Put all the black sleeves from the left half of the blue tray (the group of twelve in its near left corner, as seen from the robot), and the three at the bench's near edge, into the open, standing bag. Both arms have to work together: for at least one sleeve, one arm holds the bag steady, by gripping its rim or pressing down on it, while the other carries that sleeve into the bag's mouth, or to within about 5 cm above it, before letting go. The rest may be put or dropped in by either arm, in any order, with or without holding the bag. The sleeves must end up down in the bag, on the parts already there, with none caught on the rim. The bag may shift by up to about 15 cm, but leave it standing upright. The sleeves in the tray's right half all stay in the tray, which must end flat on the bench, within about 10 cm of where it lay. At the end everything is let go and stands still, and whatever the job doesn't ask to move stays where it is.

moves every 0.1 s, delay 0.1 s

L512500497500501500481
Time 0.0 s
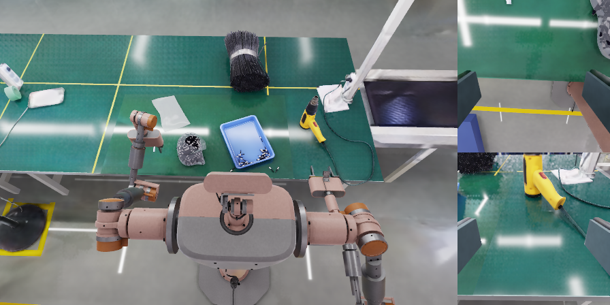C561 R611803395502535594600501498078e620779242 L401802417498600500600502502077e395782357

L524501492500502500481
L538500489500504500494
L547500486499504500500
L553501485499505500500
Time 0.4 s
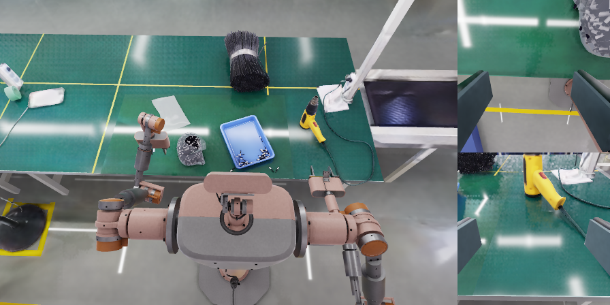C561 R611803395502535594600501498078e620779242 L412802414498600500600502500060e402784356

L553501484500505500500
L553500484500505499500e522503497
L553500484499505499500e519501499
L552501485499506500500
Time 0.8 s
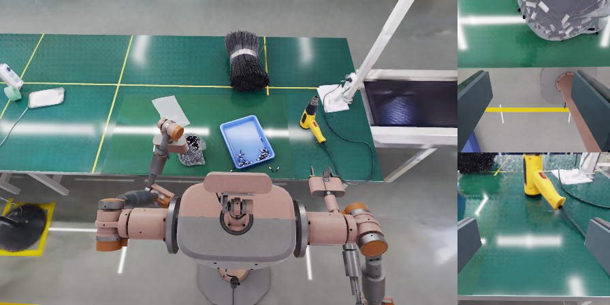C561 R611803395502535594600501498078e620779242 L434802407499600500600501495059e414786354

L553502486500505500500
L554504488500507500500
L554505491499510500500e511494508
L554506495499515499500e502490516
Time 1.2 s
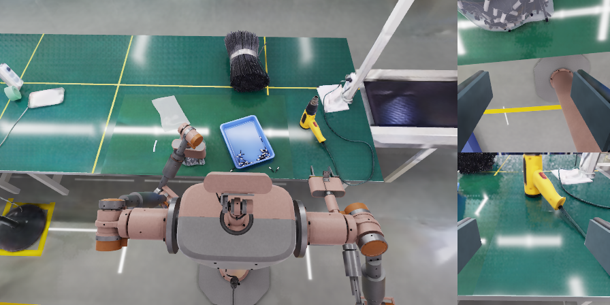C561 R611803395502535594600501498078e620779242 L454802402499600500599501488059e424786353

L551508498500521500500
L551509500500521500500
L552510501499520499500e508483521
L552511502499520499500e506479525
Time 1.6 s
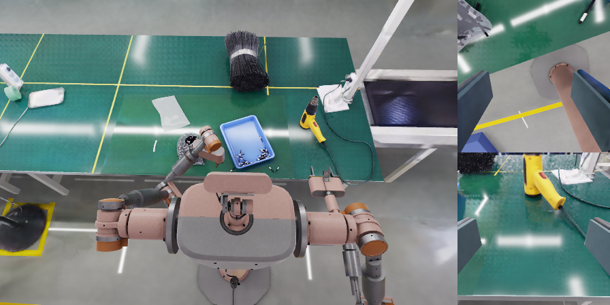C561 R611803395502535594600501498078e620779242 L480806401501600499592499460059e428780359

L550511503500520500500
L546517502500519500500
L542523501499518499500
L523528500499510500500e502492507
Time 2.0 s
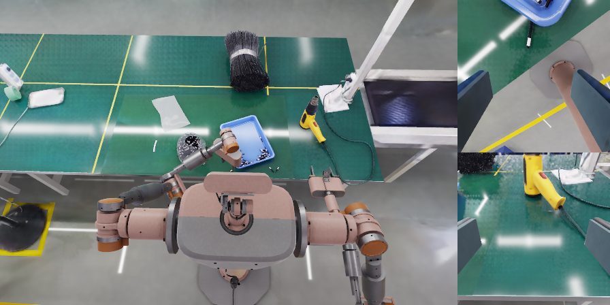C561 R611803395502535594600501498078e620779242 L501812402503600498576497435059e434773366

L507530499500504501500e493500503
L499518500
L498505499
L499502498
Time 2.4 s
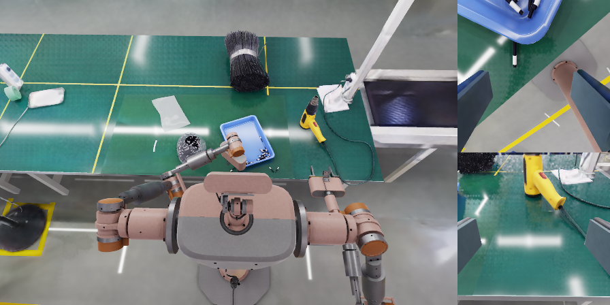C561 R611803395502535594600501498078e620779242 L505821402503600498572497430059e434772367

L499501499
hold
L499501499
L497509502500502501495
L495516505501504501495
L492523508501505502489
L490528510501506502489
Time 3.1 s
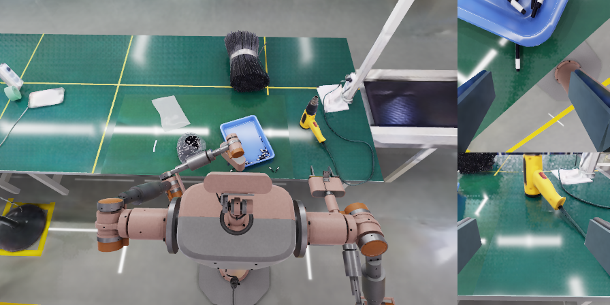C561 R611803395502535594600501498078e620779242 L504824403502600499569498428056e433772367

L493526506501503502489
L497523502500500501489
L499515500500500500491
L499509499500500500494e503507491
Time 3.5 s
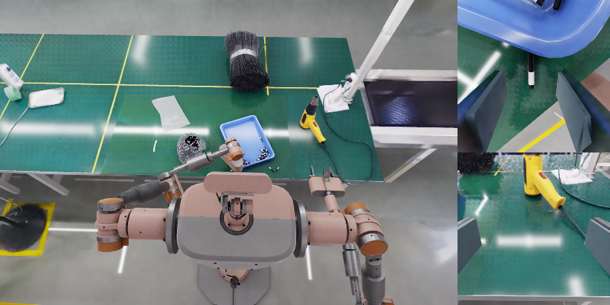C561 R611803395502535594600501498078e620779242 L502834406500600500566500424038e431774367

L500505499e504506493
L500502499
hold
hold
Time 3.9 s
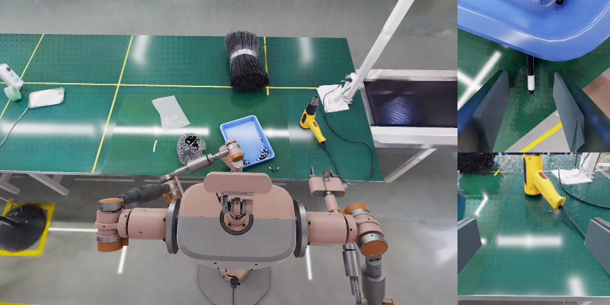C561 R611803395502535594600501498078e620779242 L501837406500600500565500424033e431775365

L500502500
L500504501
L500505501
L500504500
L500502500500500500495
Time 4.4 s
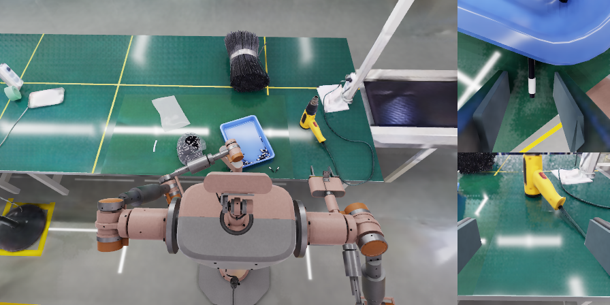C561 R611803395502535594600501498078e620779242 L501838406500600500565500424033e431775365

L500501500500500500495
L500500500500500500489
L500500500500500500489
L500501500500500500489
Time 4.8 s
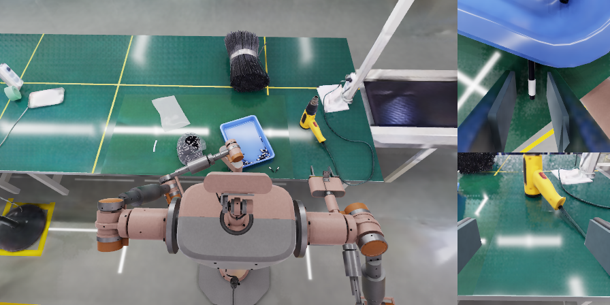C561 R611803395502535594600501498078e620779242 L501839406500600500565500424021e431776365

L500500500500500500490
L500500500500500500492
L500500500500500500494
L500500500500500500495
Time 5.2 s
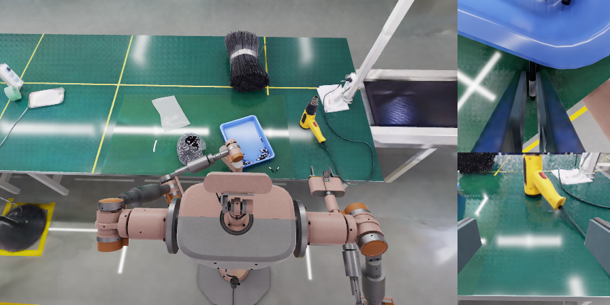C561 R611803395502535594600501498078e620779242 L501839406500600501565501424005e431776365

hold
hold
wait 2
L498495497500500500505
L495490495
